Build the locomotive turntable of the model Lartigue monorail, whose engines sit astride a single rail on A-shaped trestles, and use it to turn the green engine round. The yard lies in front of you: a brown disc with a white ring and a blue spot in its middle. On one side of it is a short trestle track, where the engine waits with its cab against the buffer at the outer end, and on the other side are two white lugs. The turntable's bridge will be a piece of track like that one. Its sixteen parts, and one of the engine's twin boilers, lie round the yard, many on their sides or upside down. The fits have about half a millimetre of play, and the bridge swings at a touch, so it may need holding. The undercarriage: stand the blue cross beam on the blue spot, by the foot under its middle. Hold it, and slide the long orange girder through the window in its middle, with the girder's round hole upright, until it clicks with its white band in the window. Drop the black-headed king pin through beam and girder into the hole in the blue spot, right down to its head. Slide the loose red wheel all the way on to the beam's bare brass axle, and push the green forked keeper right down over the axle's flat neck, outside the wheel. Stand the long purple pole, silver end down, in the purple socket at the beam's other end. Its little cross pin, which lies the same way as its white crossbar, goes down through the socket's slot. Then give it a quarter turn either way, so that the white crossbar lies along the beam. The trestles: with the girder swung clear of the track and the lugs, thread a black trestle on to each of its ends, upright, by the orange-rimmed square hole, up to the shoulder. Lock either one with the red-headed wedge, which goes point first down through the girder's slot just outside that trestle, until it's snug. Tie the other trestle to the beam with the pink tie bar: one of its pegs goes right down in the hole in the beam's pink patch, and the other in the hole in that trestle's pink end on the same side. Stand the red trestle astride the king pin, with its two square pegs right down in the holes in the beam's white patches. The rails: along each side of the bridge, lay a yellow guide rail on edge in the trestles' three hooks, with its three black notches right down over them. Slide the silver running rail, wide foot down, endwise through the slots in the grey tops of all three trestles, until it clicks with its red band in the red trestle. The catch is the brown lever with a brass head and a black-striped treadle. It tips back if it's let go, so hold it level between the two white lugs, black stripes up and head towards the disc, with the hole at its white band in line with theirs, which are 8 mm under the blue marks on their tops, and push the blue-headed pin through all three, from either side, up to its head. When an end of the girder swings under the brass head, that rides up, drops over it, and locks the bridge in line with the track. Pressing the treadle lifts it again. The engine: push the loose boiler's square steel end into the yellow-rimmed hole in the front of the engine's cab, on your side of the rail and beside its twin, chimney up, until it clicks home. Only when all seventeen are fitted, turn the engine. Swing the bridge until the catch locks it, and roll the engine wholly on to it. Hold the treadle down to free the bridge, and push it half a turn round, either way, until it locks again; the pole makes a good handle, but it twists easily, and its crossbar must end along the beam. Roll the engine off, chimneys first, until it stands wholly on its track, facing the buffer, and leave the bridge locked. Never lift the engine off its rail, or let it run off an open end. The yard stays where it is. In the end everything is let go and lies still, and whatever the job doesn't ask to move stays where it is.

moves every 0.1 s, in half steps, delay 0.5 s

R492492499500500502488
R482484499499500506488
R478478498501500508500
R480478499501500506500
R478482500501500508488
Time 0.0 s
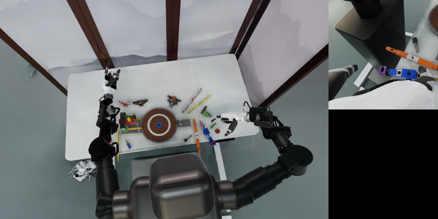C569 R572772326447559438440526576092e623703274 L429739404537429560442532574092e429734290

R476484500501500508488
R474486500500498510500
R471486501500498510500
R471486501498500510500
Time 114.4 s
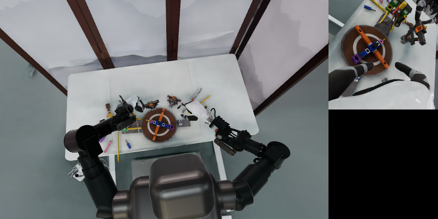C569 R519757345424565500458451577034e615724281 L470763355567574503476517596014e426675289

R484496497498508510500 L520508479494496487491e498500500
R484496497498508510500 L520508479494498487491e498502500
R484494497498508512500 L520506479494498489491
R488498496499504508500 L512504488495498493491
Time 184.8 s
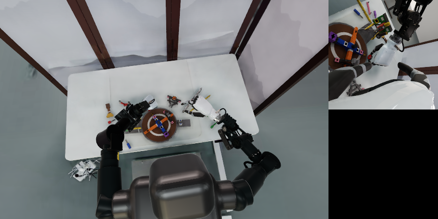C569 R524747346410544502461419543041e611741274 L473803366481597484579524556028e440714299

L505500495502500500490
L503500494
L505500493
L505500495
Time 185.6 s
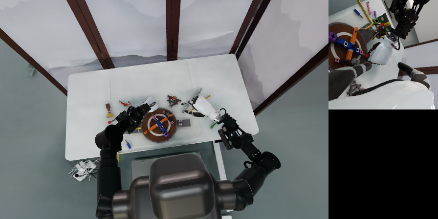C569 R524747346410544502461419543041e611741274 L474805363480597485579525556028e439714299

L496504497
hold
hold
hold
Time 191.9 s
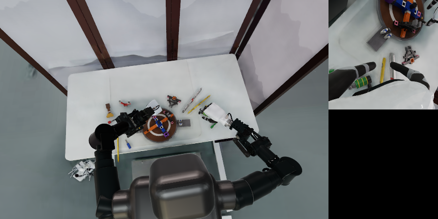C569 R550772344448585507434454560022e623725265 L479798356480597486580524556041e433709298

R521522497497504491500 L494492501
R521524495497502491500
R523526496498504489500
R525526498498504489500
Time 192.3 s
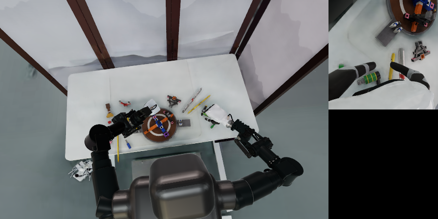C569 R554776344454589507432460562022e624724265 L477795355483598486579522557041e429708297

R523526496496502489500
R525526496496504489500
R523522498498504489500
R517518497497502491500
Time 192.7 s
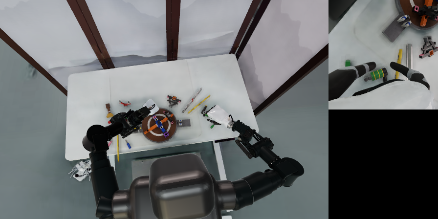C569 R558780344460591507431465564022e624724264 L476794355484598486578521558041e427707297

R519520497497502491500
R523524498498504489500
R523526498496504489500
R521526497496504489500
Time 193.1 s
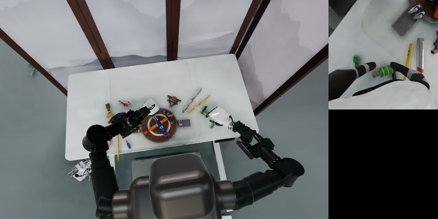C569 R562785344466594506431471566022e624723264 L476794355485598486578521558041e427707297

R520524499498504488500
R516524499498504489500
R512520498497502491500
R512520498498502489500
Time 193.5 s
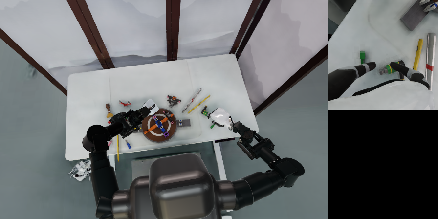C569 R566788343473596506430476568022e624723264 L476794355485598486578521559041e427707297

R512522500498504489500
R508520499497504491500
R508518499497502491500
R508518499497502491500
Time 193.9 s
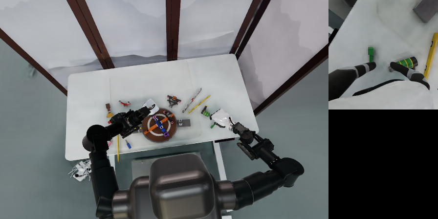C569 R570793343481598504430483570022e624723264 L476794355485598486578521559041e427707297

R506516499499502492500
R506514499499502494500
R504514499499502496500
R504512501499500496500
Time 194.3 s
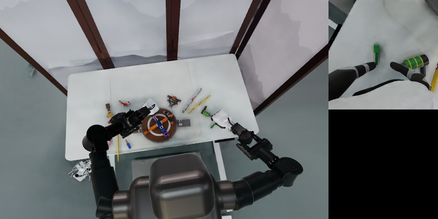C569 R573797343488599503431489572022e624724265 L476794355485598486578521559041e427707297

R500512498499500496500
R500510500
R498510500498500498500
R498512500
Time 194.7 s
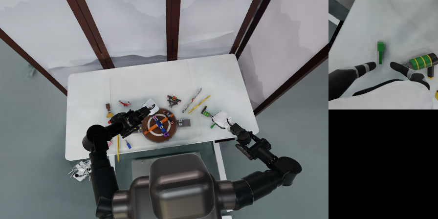C569 R574800343493600503432494573022e623725265 L476794355485598486578521559042e427707297

R498510500498500498500
R500510500499502496500
R500510500
R496510497
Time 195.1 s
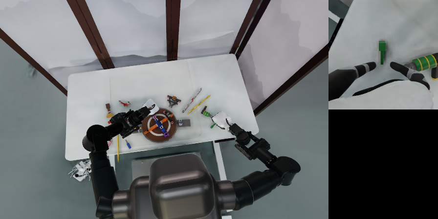C569 R575802343496600502432496573022e623726266 L476794355485598486578521559042e427707297

R498510498500500498500
R500510500
R500512498498500498500
R500512498
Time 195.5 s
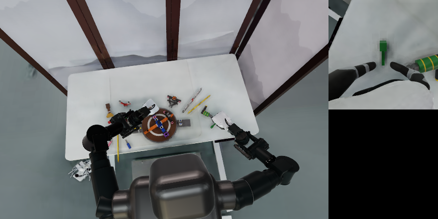C569 R575803343498600501433498574022e622727266 L476794355485598486578521559042e427707297

R500512498498502498500
R500508500
R498504498e499496508
hold
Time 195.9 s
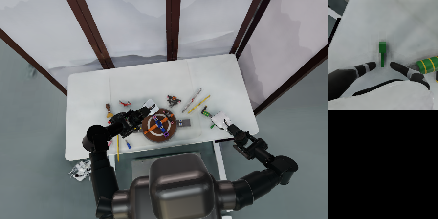C569 R575805343499600502433498574022e622727267 L476794355485598486578521559042e427707297

R501496506
R499498504
hold
hold
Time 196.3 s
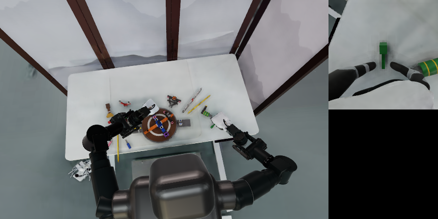C569 R575807342500600501434500575022e621728267 L476794355485598486578521559042e427707297

hold
R500508498
R500512498
R498510500
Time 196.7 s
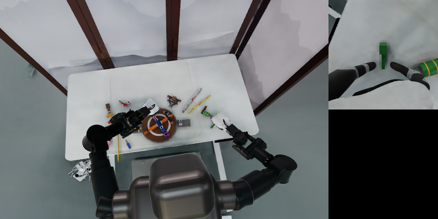C569 R575806343500600501434500575022e621728268 L476794355485598486578521559042e427707297

R498512498
R498512498
R499512496
R499510496
R499512496
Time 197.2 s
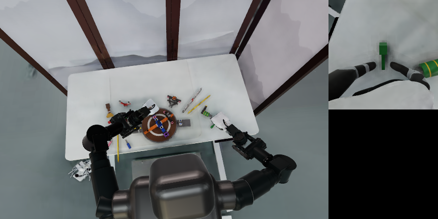C569 R576807343501600501434500575022e621728268 L476794355485598486578521559042e427707297

R499510496
R498508498498498500490
R500506500498498500490
R500504502500500500493
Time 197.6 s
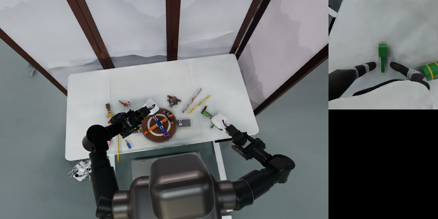C569 R575809343501600501434500575022e620729268 L476794355485598486578521559042e427707297

hold
R500502502500500500495
hold
hold
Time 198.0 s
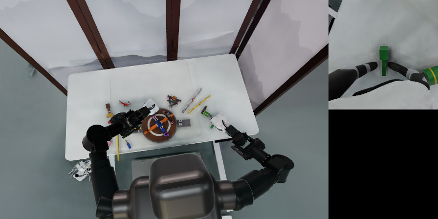C569 R575811342501600500433500575014e620730268 L476794355485598486578521559042e427707297

hold
hold
R498498498
R498494498
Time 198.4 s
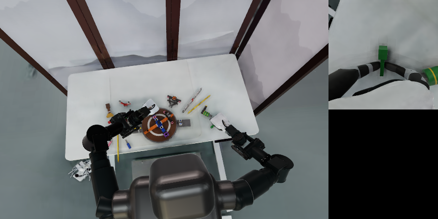C569 R575811343501600500433500575004e620730269 L476794355485598486578521559042e427707297

R500486500
R504480503
R503484505
R504492503
R502494502
R502496502
R502496502
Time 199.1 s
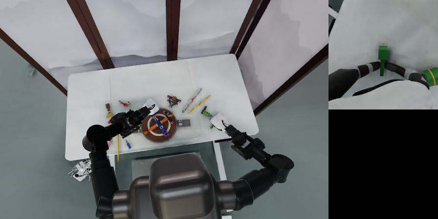C569 R575810342501600500433501574004e620730269 L476794355485598486578521559042e427707297

R504496503
R502496502
hold
hold
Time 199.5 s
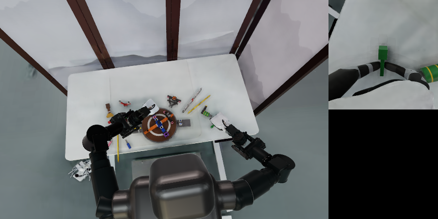C569 R575809342501600500433501574004e621729268 L476794355485598486578521559042e427707297

hold
hold
R496488499495500503500 L502490498499498492488
R494478499491500507500 L505480495501496482488
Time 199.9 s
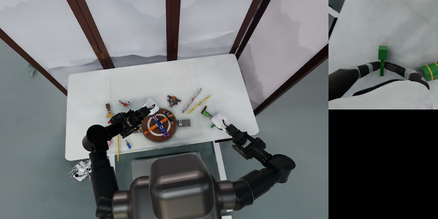C569 R575809343501600500433500574004e621729268 L476794355485598486578521559042e427707296

R493472503491500507500 L503478494502496478500
R496480501495500503500 L497488493500496486500
R488482502495500503500 L497488493500496490500
R482484499491500507500 L503480494500498488500
R477478502491500507500 L503476494500498488500
R477480502491500507500 L503476492498496488500
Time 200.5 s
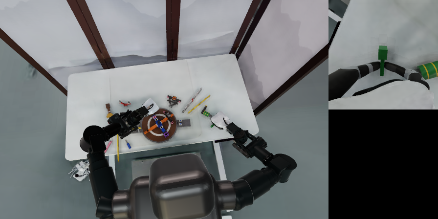C569 R574806343497600496434502575004e621727269 L478790355493599487579513560034e424707295

R475480504493500507500 L503474494500496488500
R477482502491500507500 L503476496502498488500
R473484502491500507500 L503476496500498490500
R471484503493500507500 L503476494500498490500
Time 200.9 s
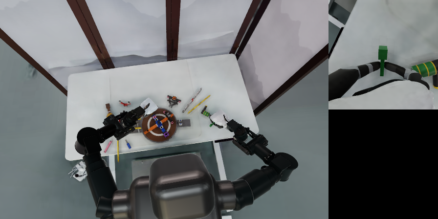C569 R572802343494599490434503575004e621726270 L478787354503599487579506561034e419706293

R471484501493500505500 L503474494502498490500
R473484502493500505500 L503474494500498490500
R469484503495500507500 L503474494500498490500
R471486503495500507500 L505474495502498490500
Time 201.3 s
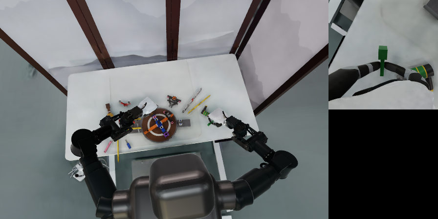C569 R568798343489598483435506575004e620725272 L479781353512599487578499563034e416705291

R471486501493500505500 L505474495502498490500
R480490501495500503500 L500482498501498494500
R479490503495500505500 L500482498499498494500
R476488500493500505500 L505476495499498492500
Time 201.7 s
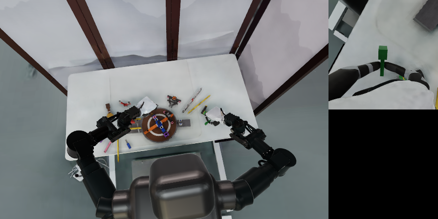C569 R563795343485596478435507576004e619725275 L480776352519597488576493564034e413703289

R471486503495500505500 L505474495502500490500
R469486503495500505500 L505474495502498490500
R469486501493500505500 L505474495500498490500
R471486501493500505500 L505476495500498490500
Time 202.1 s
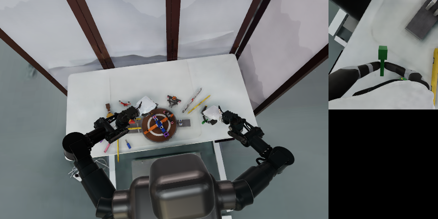C569 R558792343482595474435508576004e618725277 L481772351525596488575488565034e410702287

R471486503493500505500 L505474495500498490500
R479492503 L503482496501498494500
R479492503497498504500 L502484498501498494500
R476490500493500505500 L505482495500498490500
